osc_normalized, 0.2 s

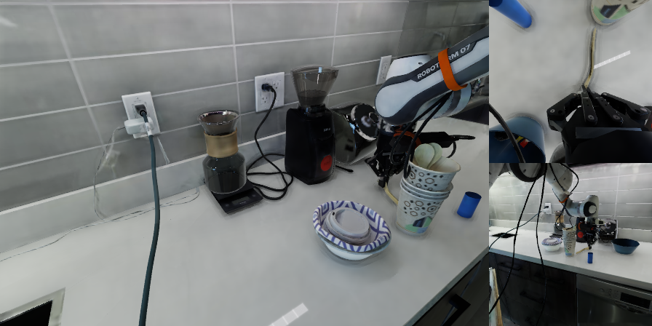R 692 34 19, -3 -1 -100, -15 99 0, 4. Camera 85 400 429, 88 6 -47, 4 -100 -6

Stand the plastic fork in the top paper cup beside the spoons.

[0.129, 0.008, 0.220, -0.068, -0.198, -0.107, 0.99]
